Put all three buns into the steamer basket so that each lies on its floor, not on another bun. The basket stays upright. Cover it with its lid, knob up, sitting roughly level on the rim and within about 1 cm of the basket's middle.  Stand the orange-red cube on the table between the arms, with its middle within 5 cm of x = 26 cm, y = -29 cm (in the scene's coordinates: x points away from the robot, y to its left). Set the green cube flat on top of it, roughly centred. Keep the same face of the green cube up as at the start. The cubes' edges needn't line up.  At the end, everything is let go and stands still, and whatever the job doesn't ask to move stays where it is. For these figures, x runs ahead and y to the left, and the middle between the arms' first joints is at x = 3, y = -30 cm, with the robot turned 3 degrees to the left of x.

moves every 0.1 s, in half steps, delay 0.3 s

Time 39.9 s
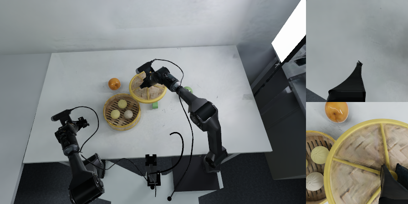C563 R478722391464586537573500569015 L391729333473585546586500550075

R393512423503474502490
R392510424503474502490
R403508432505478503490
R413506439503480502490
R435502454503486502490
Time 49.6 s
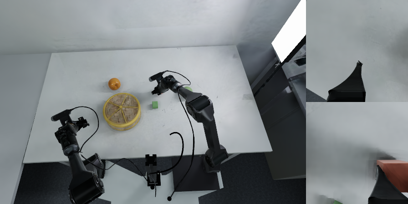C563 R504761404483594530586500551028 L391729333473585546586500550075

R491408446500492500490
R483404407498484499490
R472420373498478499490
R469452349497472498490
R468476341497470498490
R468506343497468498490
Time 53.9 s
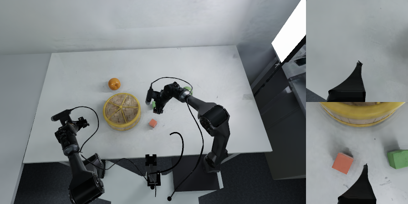C563 R499745373467594503504498600066 L391729333473585546586500550075

R507494512497492501500
R503494502
R503492502
R503492502
R504492501
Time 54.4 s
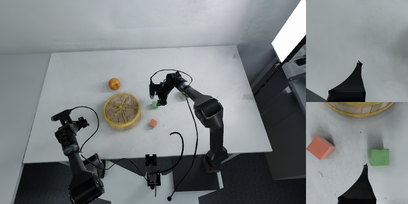C563 R500746379467594499494499600066 L391729333473585546586500550075

R503494499
hold
hold
hold
hold
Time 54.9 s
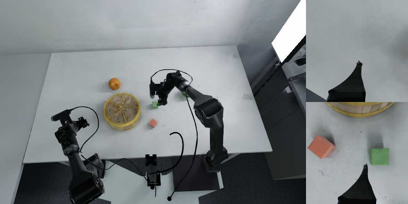C563 R500745379467594498493499600066 L391729333473585546586500550075

hold
R496514499
R491528499
R483554496
R476580493500502500500
R477580492
R477570492
R483548493
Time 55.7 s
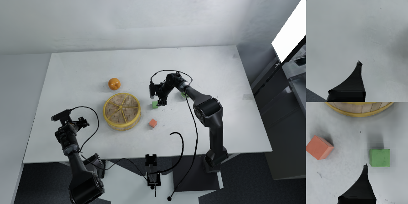C563 R499752379466594498494500600066 L391729333473585546586500550075

R488536497
R492524494
R494516494
R494512494
R494512494
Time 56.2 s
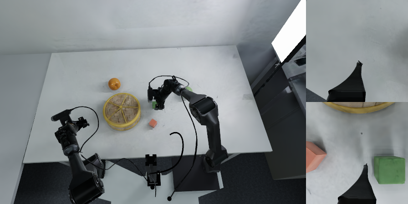C563 R497759379466594499495500600066 L391729333473585546586500550075

R494512494
R497508493
R501506496498498499460
R501504498500498500460
R500502500500498500460
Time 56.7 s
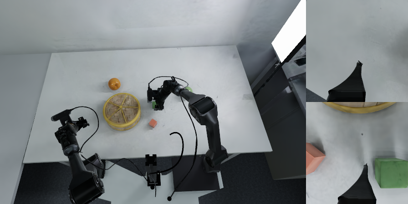C563 R496761378466594498494500600058 L391729333473585546586500550075

R500500500500500500469
R500500500500500500473
R500500500500500500473
R499484497500502500473
R500470493
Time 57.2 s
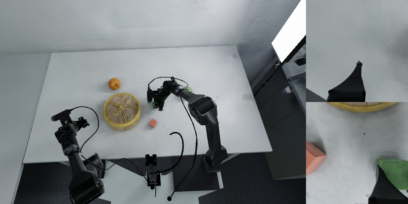C563 R496761378466594498493500600028 L391729333473585546586500550075

R497442464499522502490
R495420439499540502490
R493424421499556502490
R492436420500564500490
R493454425500566500490
R495466429502564501490
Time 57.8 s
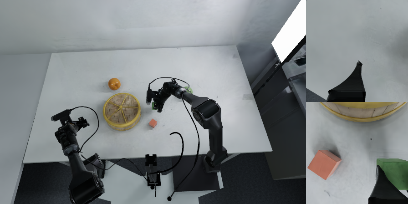C563 R495750367466594504515501599028 L391729333473585546586500550075

R495478432502556501490
R494486433503548502490
R495492446503534502490
R496494459503522502490
R498494482503512502490
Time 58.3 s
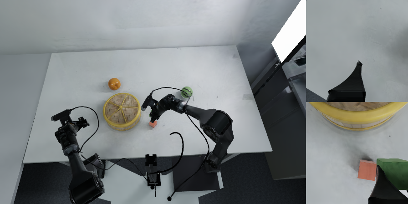C563 R493745351472595516551501586028 L391729333473585546586500550075

R498492496503506502490
R499492504
R499492504
R499492504
R499492504
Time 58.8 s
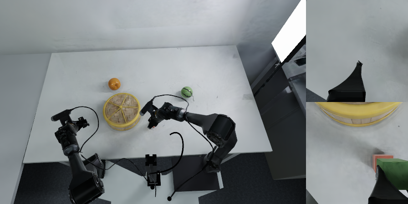C563 R493746346473595518558501582028 L391729333473585546586500550075

R499492504
R499496502
hold
hold
hold
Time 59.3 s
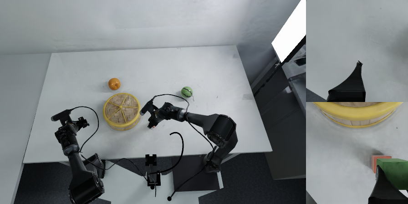C563 R493745347473594519558500582028 L391729333473585546586500550075

hold
R502510501
R501520503
R501530503
R501538503
R502538501
R502532501
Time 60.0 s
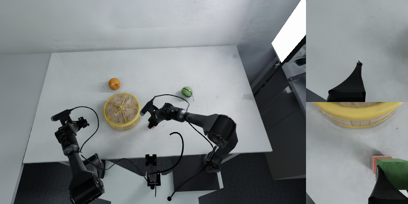C563 R493747347472594520558500582028 L391729333473585546586500550075

R501520503
R501512503
R502510501
R502508501
R502508501
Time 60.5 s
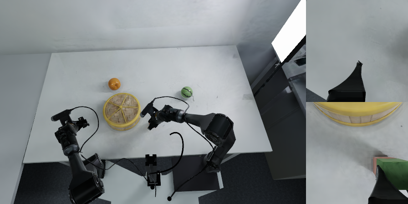C563 R493750347472594520558500582028 L391729333473585546586500550075

R502506501
R502504501500500500527
R500504500500500500527
R500502500500500500522
hold
hold
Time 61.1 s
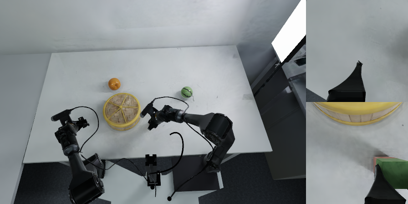C563 R493751347472594520558500582051 L391729333473585546586500550075

hold
R504490498
R505478496
R522452486
R536426476
R547414466
R556416460
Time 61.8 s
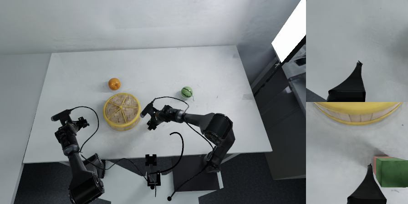C563 R494749346472594519558500582054 L391729333473585546586500550075

R548438465
R537458474
R521478483
R512490489
R507496493
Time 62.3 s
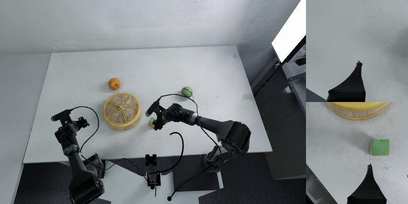C563 R502734341471594520558500582054 L391729333473585546586500550075

R506496494
R505496496
R505496496
R504496498
hold
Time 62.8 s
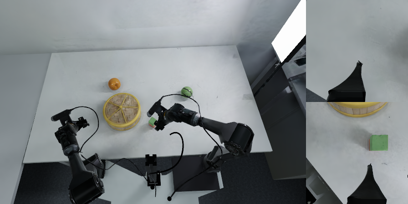C563 R503733340472594520558500582054 L391729333473585546586500550075

hold
hold
hold
hold
hold
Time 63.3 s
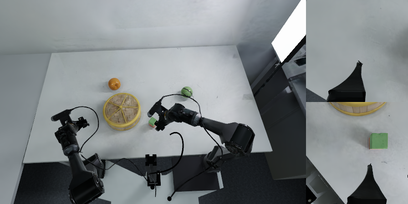C563 R503733340472594519558500582054 L391729333473585546586500550075

hold
hold
hold
hold
hold
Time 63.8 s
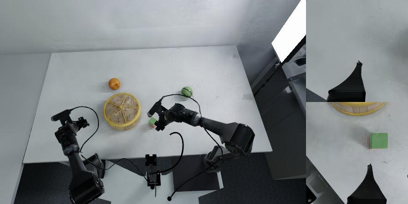C563 R503733340472594519558500582054 L391729333473585546586500550075

hold
hold
hold
hold
hold
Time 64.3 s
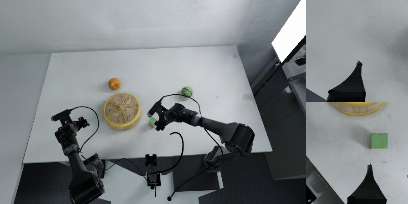C563 R503733340472594519558500582054 L391729333473585546586500550075

done
